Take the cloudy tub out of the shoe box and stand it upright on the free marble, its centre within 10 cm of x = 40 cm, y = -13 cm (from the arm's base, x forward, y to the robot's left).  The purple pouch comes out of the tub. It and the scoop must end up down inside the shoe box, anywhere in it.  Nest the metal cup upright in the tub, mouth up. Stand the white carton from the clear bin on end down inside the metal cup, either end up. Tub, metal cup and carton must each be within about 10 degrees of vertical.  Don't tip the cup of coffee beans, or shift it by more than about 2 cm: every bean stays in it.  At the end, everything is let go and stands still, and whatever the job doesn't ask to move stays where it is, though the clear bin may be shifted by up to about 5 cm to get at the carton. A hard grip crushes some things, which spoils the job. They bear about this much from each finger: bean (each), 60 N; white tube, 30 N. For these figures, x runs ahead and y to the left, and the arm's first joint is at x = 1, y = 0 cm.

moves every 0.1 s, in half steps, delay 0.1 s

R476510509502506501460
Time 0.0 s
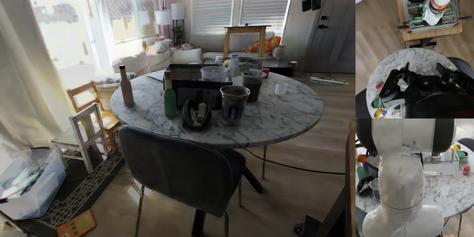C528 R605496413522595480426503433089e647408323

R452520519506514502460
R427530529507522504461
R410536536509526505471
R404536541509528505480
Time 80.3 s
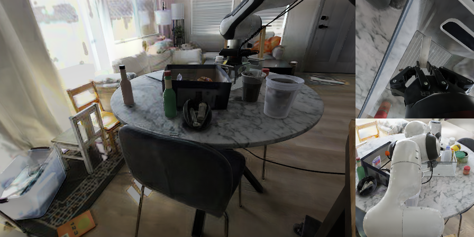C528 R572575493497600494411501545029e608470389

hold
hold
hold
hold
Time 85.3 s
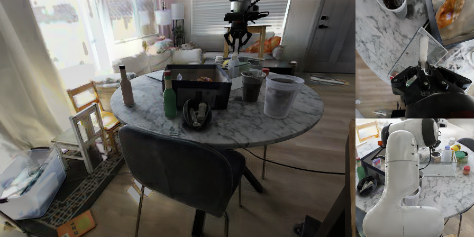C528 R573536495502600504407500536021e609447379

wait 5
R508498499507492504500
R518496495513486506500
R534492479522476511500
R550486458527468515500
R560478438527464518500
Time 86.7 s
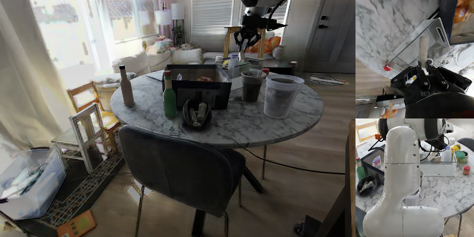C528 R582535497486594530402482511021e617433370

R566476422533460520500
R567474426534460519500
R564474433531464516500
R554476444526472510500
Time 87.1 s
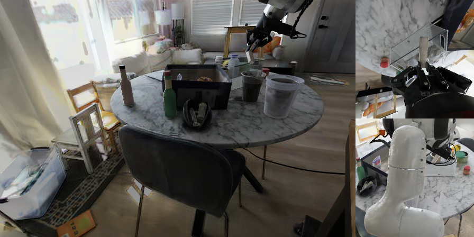C528 R589533490468586541405470489021e628425365

R552478450526474510500
R538482456522478506500
R544484456527474508500
R552488453530470511500
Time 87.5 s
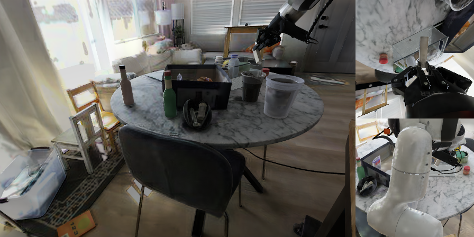C528 R596531486457577547410467472021e636421362

R560490449535464515500
R569492446538462517500
R573494447542462518500
R569500446542462518500
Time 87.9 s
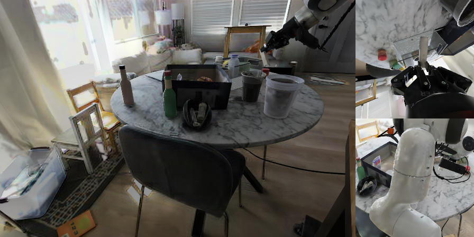C528 R603533482444567550418465455021e641420361

R567504444544464520500
R566508446544466520500
R565512450544466520500
R564516455544466520500
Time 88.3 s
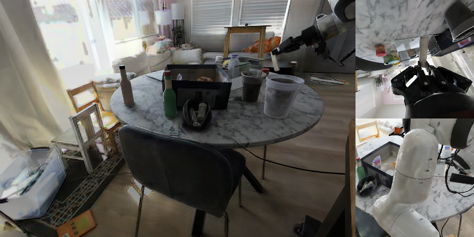C528 R615535474427548548434469431021e650420362

R562522459544466520500
R562526459542466518500
R564526463541466520500
R566524467543464521500
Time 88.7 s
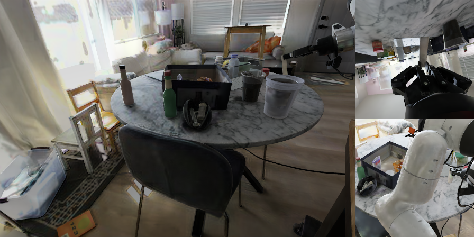C528 R623539467416534543448476418021e658425366

R568524471544464520500
R565524474541466520500
R562524477540470519500
R549532484534476516500
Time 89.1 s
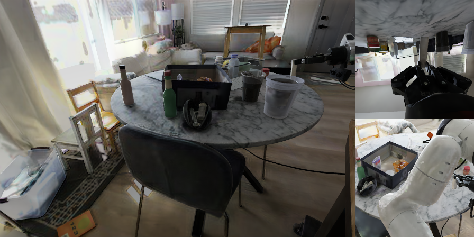C528 R633544461406517531467489406021e670436375

R538538490528482514500
R522530496521486510500
R513526501516492506500
R509520502513494503500
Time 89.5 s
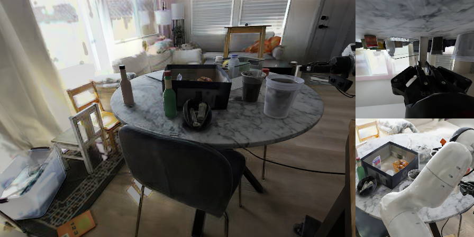C528 R637551459404510525474495403021e676445380

R507514501511496502500
R507510498510496504500
R507506498509498502500e518516500
R507506498509498502500e520516499
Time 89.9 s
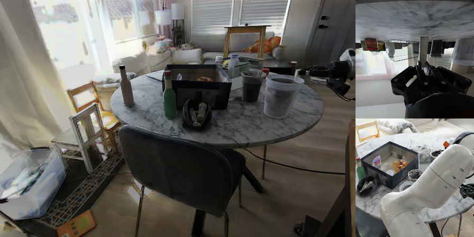C528 R638555459403510524476496403021e677449382

R506506500509498502500
R507508501509500502500
R506510502507500501500
R506506502508500499500
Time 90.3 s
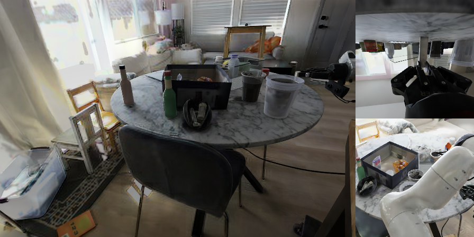C528 R638556459403508523476496403021e679451382

R506500502508500499500
R506496502508502499500
R506496502508502499500
R507496501508502499500
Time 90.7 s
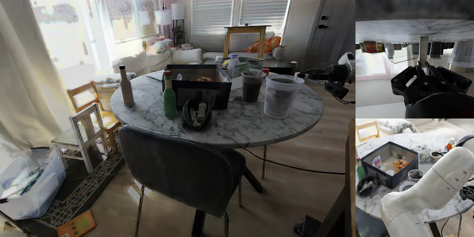C528 R638557459403508523477496403021e679452383

R507496501508502499500
R506496502506502500500
R504496501
hold
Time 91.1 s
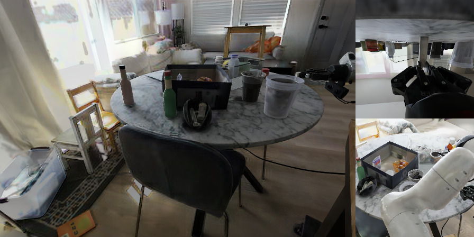C528 R638557459403508524476499403021e680452382

hold
hold
hold
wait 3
R498500499500500500517
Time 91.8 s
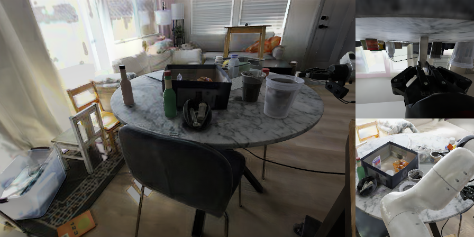C528 R638556459403507524476500403021e680452382

R498500499500500500517
R498500499500500500515
R498500499500500500506
hold
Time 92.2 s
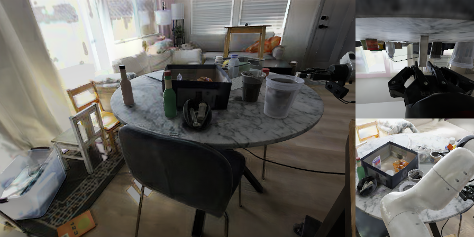C528 R638557459403507524476500403038e680452382

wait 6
R500500500498500490500
R500500500496500480500
R497498500492498467500
R495492496488498455500
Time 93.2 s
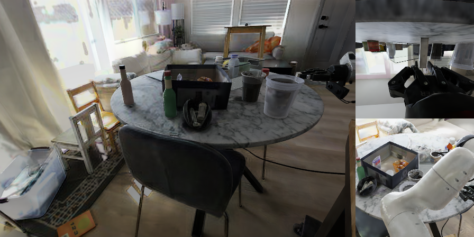C528 R639559460404513525475500403038e678449381

R495486493485498447500
R497482492482498445500
R499480489481500443500
R501482487481502443500
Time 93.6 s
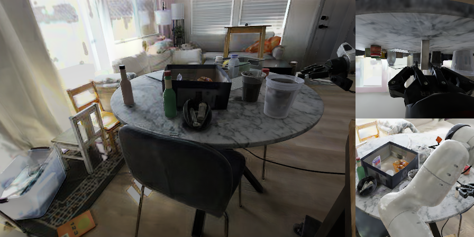C528 R638559461411540522477502403038e669439378

R502484486482502445500
R503486484481502446500
R503488484481504446500
R503488487482504447500
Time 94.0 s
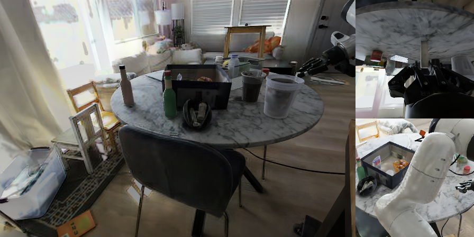C528 R638558461426565518478501402038e659430372

R503488487482506447500
R504488490484506449500
R505488491485506447500
R505488491485506447500
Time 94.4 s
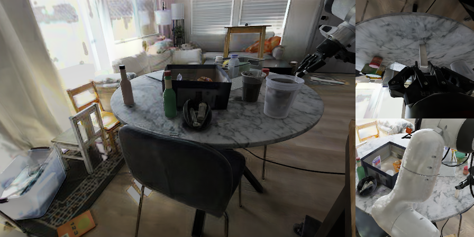C528 R638558460444582513478501402038e651425368

R505488491485506447500
R505488491485508447500
R507488492487508448500
R508490494488508450500
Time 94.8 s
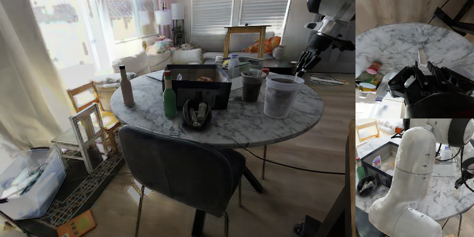C528 R638558460470595506479500402038e644422365

R507490495488508455500
R508492497490508460500
R508492499494508471500
R510490504496508478500
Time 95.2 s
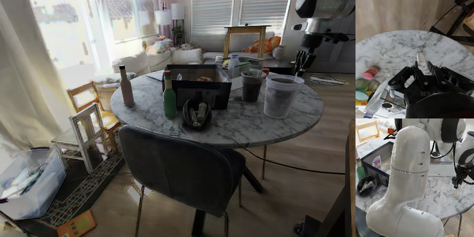C528 R637558459493600501480500402038e638422364

R512492505496510486500
R513492506497508492500
R512492505498508496500
R510494504497508497500
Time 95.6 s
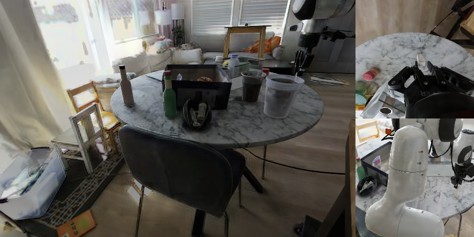C528 R638557459499600501479501402038e636422363

R507494504497508497500
R503494503497506497500
hold
hold
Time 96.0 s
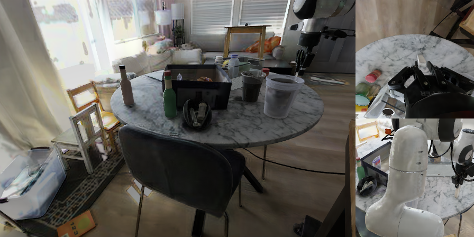C528 R639556460500600500476501403038e636422363

hold
hold
R503504500
R502504501
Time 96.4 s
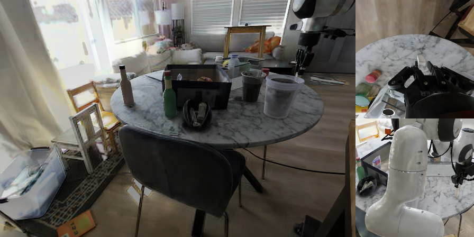C528 R639556459501600500475500403038e636422363

R502504501
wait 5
R500502500
R503504500
R503504500
R503504500
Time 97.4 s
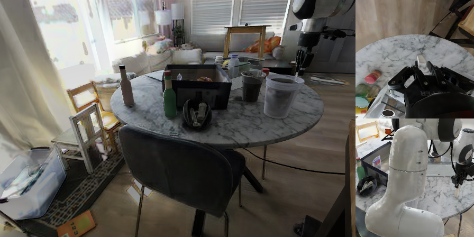C528 R639557459501600499475500403038e635422364

hold
hold
R502500501502498501482
R502500501502498501482
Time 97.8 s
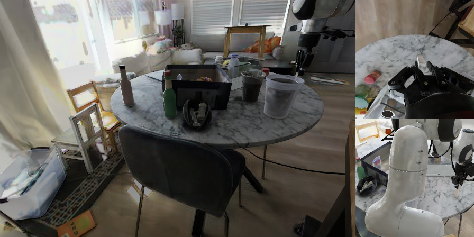C528 R639557459501600499475499403035e635422364

R502500501502498501486
R502500501502498501495
hold
hold
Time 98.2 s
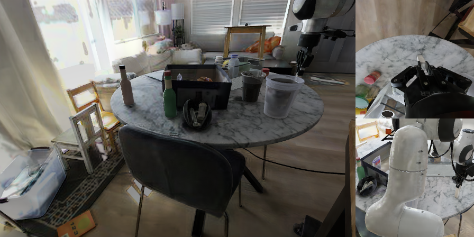C528 R639557459501600499476499403021e636422364

hold
R496500499
R496502499
R496502499
R496502499
R497502497
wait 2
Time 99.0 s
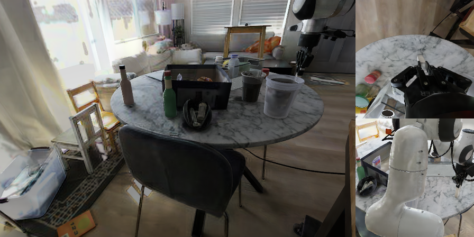C528 R639557460501600500476500403021e636422364

hold
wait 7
R497474495
R495448493500502500500
R481410476500508500500
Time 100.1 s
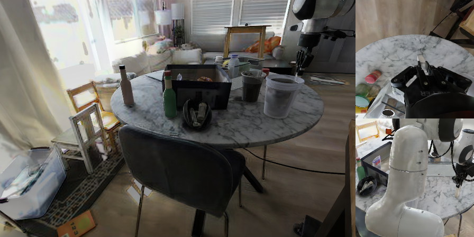C528 R639557460500600500476500403021e636422363

R467378458498516499500
R452358437497522497500
R443352419497526497500
R440360408497530497500
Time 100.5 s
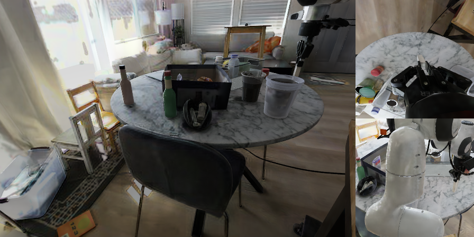C528 R633544457499600500470500405021e637417354

R442368402498532496500
R439384396498532496500
R436396391498534496500
R439420394498532496500
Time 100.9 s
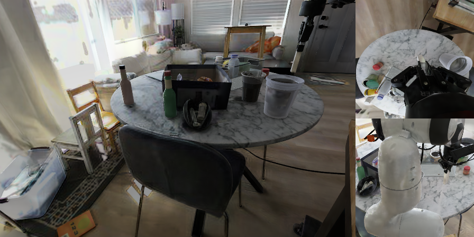C528 R620525443498600500455499410021e642410336

R445438402500528494500
R453452408498526493500
R456466414498526493500
R456474416498526493500
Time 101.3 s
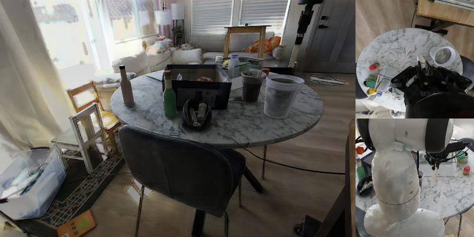C528 R611519431497600500446498416021e644408324

R455480418501524493500
R452484418500524494500
R453486420500524494500e530502447
R455486426501522496500e530504454
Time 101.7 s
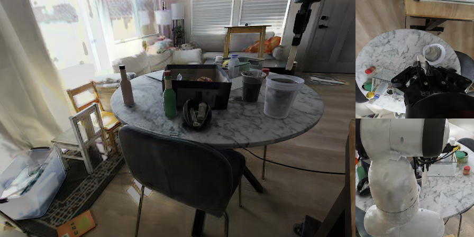C528 R602519420499600499438499421021e646408317

R469484444501518496500
R479484455501516496500
R485482463501514496500
R485484468503514497500
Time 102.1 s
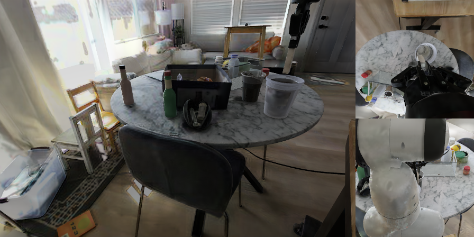C528 R595519411499600499433499426021e648408313

R485484471501512498500
R487484475501512498500
R489482480501510498500
R487482481501510498500
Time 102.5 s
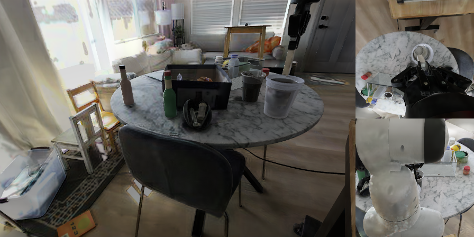C528 R593520407500600499430499428021e648409310

R487482481500510500500
R485482481500510500500
R488482484500510500500
R491482486500508500500
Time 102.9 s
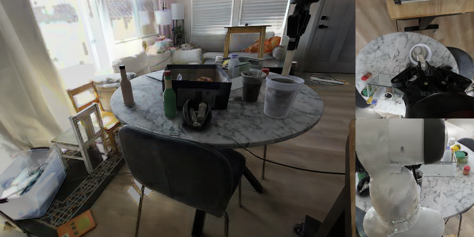C528 R591520405500600500429500430021e649409309

R495482490500506500500
R497482492500506500500
R497482495500506500500
R497482495500506500500
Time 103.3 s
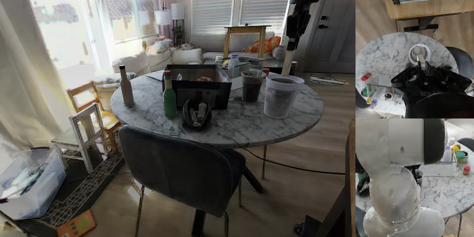C528 R591520405500600500428500430021e649409309

R497484495
R501488496
R504492498
R504496501
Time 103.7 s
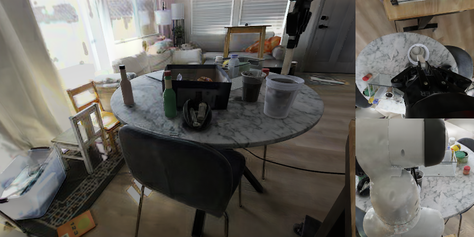C528 R590518404499600500427500432021e650409308

R505498504
R502500504
R500500506
R499500504
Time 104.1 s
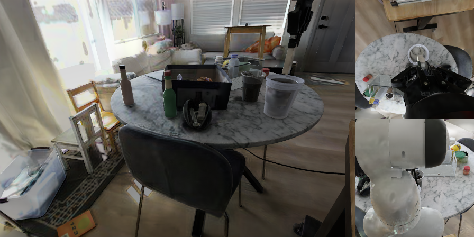C528 R591517403499600500427499432021e650409307

R499500504
R499502504
R502502504
R500504503
R500504503
R500504503
hold
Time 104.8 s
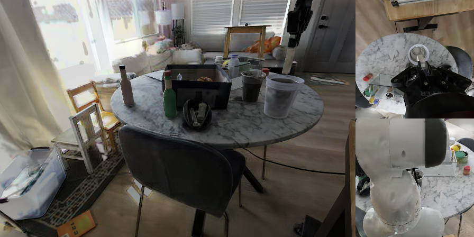C528 R591517404500600500427500432021e650409308

hold
hold
hold
hold
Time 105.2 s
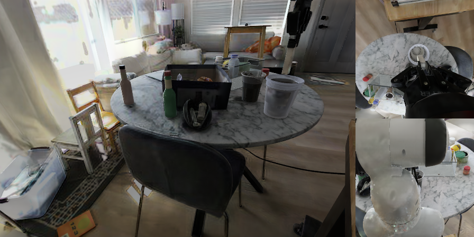C528 R591518404500600499427500432021e650409309

hold
R500524500
R502550501
R502578501
R502600501
R502592501
R502594501
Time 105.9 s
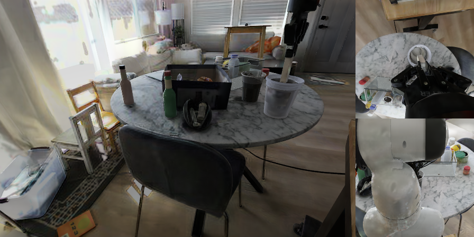C528 R591527404501600498427499432021e647408313

R502594501
R502582501
R502578501
R502570501
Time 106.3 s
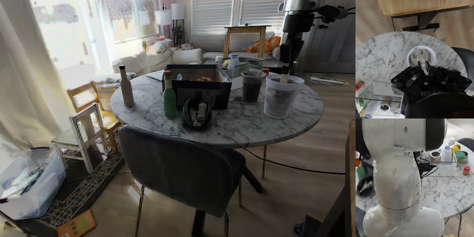C528 R591540404501600498427499432021e642408321

R502562501
R503546500
R501538498
R501532498
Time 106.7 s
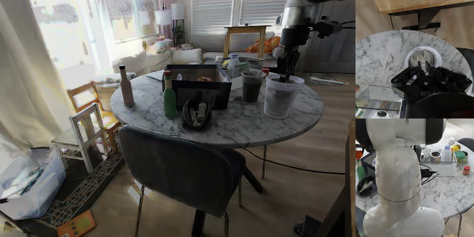C528 R591549404501600498427499432021e639409327

R501530498
R501528498
R501520498
R503520497
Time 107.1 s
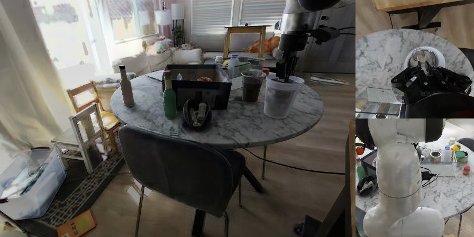C528 R591552404501600498427499432021e637409330

R503520497
R503522497
R503520497
R503514497
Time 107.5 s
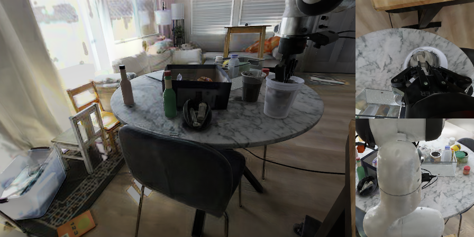C528 R591554405501600498427499432021e636410332

R503508497
R503504497
R503504497
R503504497
